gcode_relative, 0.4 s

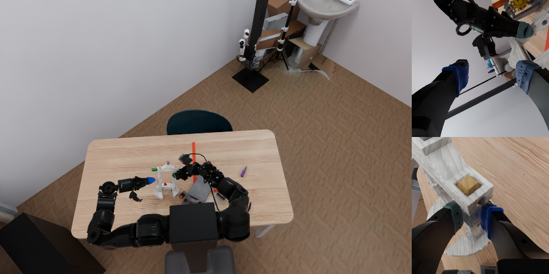R 325 92 146, 11 84 -54, 63 -47 -61, 19. L 258 193 254, 25 -92 -30, 29 37 -89, 53. Camera -162 -38 1334, 50 -3 -86, -8 -100 -1

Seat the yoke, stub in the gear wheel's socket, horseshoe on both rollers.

T1 G91 G1 X-13.9 Y-4.1 Z11.0 A2.0 B14.5 C-5.9 S0.0
T2 G91 G1 X-0.3 Y0.1 Z-0.1 A0.3 B0.0 C0.1 S53.9
